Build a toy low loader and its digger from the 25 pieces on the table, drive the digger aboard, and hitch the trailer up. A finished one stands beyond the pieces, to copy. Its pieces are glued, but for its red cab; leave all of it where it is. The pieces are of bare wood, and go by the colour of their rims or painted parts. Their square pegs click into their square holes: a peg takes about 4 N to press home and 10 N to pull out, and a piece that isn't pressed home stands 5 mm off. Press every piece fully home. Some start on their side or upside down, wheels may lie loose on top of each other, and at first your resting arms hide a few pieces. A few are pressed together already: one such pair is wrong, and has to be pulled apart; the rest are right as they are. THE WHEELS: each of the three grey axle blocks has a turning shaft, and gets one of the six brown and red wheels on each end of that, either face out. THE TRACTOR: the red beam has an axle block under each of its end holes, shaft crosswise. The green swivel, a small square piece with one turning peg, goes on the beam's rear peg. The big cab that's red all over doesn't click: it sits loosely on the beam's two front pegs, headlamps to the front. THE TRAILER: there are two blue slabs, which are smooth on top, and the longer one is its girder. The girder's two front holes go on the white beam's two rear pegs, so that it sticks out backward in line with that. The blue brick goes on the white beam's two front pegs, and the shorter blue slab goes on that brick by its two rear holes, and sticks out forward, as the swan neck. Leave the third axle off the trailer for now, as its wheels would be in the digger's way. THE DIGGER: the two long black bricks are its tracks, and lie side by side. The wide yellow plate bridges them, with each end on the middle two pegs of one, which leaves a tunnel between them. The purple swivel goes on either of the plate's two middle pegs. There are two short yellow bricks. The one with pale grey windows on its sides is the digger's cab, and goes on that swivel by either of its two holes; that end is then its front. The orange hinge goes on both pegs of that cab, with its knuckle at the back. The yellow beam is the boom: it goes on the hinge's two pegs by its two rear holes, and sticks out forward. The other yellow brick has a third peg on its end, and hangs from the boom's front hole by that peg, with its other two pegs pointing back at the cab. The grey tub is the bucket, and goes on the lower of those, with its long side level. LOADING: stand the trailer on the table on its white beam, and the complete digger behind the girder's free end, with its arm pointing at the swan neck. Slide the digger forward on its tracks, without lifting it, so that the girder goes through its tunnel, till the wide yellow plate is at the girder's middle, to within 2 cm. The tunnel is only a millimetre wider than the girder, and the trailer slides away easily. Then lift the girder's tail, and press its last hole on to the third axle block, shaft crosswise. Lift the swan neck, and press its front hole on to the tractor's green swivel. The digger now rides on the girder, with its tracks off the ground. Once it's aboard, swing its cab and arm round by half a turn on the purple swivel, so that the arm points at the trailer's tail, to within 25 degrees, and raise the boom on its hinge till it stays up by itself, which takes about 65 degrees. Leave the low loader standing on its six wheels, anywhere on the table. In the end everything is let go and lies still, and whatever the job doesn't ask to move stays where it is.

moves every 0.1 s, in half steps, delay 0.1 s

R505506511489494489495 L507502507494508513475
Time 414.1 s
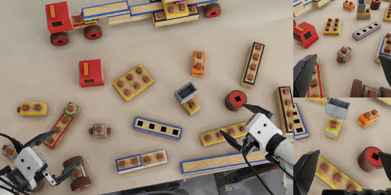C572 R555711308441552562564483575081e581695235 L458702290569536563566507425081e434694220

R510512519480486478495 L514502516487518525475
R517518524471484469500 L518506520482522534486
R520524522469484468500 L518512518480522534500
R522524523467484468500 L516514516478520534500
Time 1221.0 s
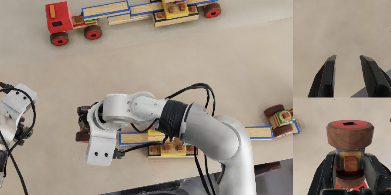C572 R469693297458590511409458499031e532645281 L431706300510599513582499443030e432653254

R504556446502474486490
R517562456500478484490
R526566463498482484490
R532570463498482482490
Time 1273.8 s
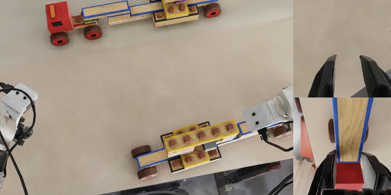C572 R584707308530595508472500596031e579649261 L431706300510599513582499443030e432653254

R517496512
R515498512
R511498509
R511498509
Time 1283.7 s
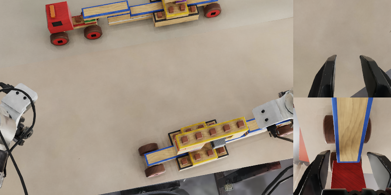C572 R589712310525597507472500596054e578651264 L431706300510599513582499443030e432653254

hold
hold
hold
R500492498
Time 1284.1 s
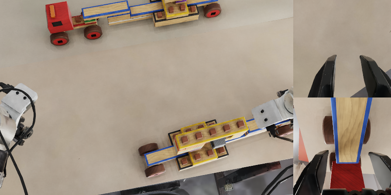C572 R589712310525597507471500596055e578651264 L431706300510599513582499443030e432653254

R498484498
R496468500
R494460499
R494470499
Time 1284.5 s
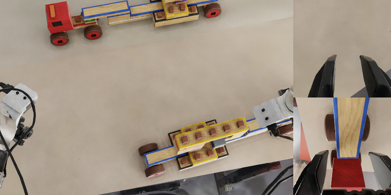C572 R588708310525597506473501596055e578650264 L431706300510599513582499443030e432653254

R494488497
R496496500
R496496502
R498496502
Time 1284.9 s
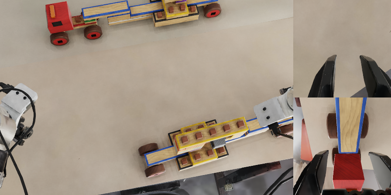C572 R588707310525597506472501596055e578650263 L431706300510599513582499443030e432653254

R500496502
R498496502
R498496504
R498496504
R498496502
R500496502
hold
R498496502
R483472504506502505460
R467446506507506509460
R455432509509508511460
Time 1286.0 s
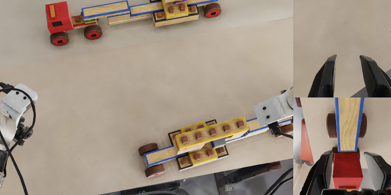C572 R586702310523597508474499596023e578648262 L431706300510599513582499443030e432653254

R451432507507510513477
R449432504507510513493
R449434502505510513500
R446436500505510513500
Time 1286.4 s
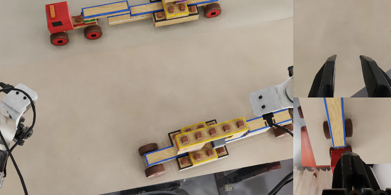C572 R578690311517598510480493598000e578645260 L431706300510599513582499443030e432653254

R440438497504512515500
R438440495504512515500
R432456482502514514500
R425472471500514516500
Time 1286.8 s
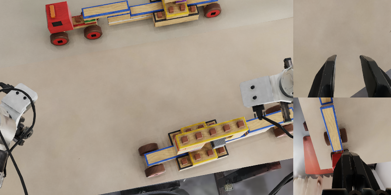C572 R568680311510599511489490599000e576642259 L431706300510599513582499443030e432653254

R423484465498514516500e491474487
R433500454494516513500e494478483
R446518444489518509500
R455532438485518506500
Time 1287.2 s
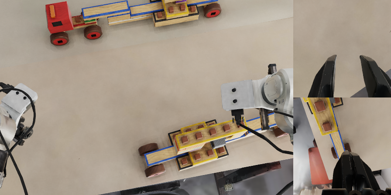C572 R556678303502600509499491600000e575639257 L431706300510599513582499443030e432653254

R469520458492512503500
R476516465494508501500
R481512470494506499500
R481512470496506500500
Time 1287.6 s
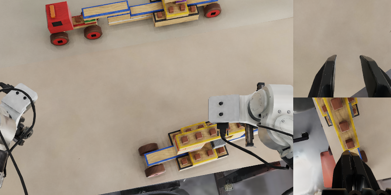C572 R551682296501600502506498600000e576639256 L431706300510599513582499443030e432653254

R485510474498506500500
R486508478498504500500
R490506485
R491506487500502500500
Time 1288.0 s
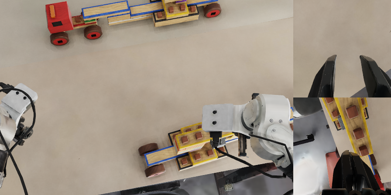C572 R549684292501600500509500600000e576638255 L431706300510599513582499443030e432653254

R491504487500502500500
R491504487
R491504489500502500500
R495502493
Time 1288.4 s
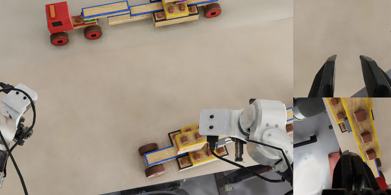C572 R547685289500600498511502599000e576638255 L431706300510599513582499443030e432653254

hold
hold
hold
hold
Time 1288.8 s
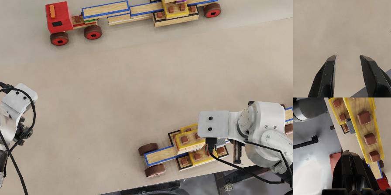C572 R547685289500600498511502599000e576638255 L431706300510599513582499443030e432653254

hold
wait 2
R500518504
R499536506
R495542506
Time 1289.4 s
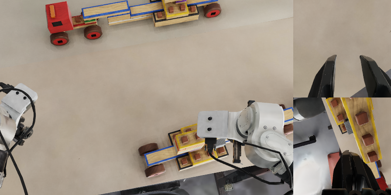C572 R547687290501600500511500599000e576639256 L431706300510599513582499443030e432653254

R493536509
R492520513
R494508517
R495500524
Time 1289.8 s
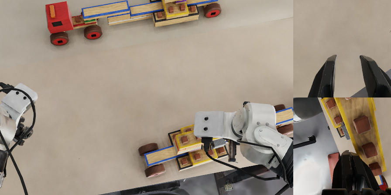C572 R547692292501600499512501599000e575639258 L431706300510599513582499443030e432653254

R497500526
R495500530
R494500534
R490500537
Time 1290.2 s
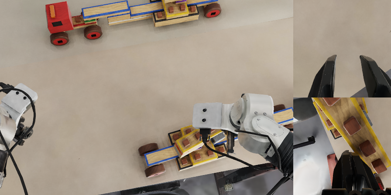C572 R546692297501600498512501599000e572638261 L431706300510599513582499443030e432653254

R486500539
R479498540
R473498539
R470498535
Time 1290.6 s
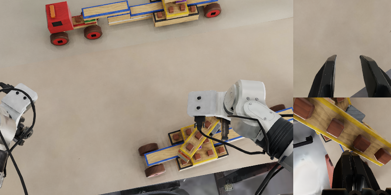C572 R543692303503600499511501599000e567637266 L431706300510599513582499443030e432653254

R466496532
R463496526
R461496524
R460498518
